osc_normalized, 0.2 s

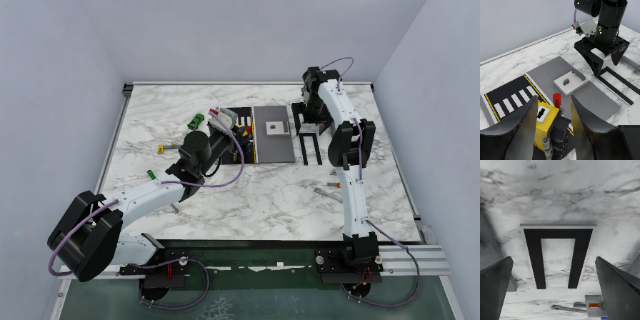R 471 -242 35, 3 -4 -100, 6 -100 4, 85. L 353 37 238, 82 -57 3, -57 -82 0, 32. Camera -108 40 840, 49 -1 -87, -1 -100 0

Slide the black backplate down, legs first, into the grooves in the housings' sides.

[0.003, 0.002, 0.001, 0.005, -0.005, 0.003, -1.00, 0.002, 0.006, -0.004, 0.000, 0.000, 0.000, 0.23]
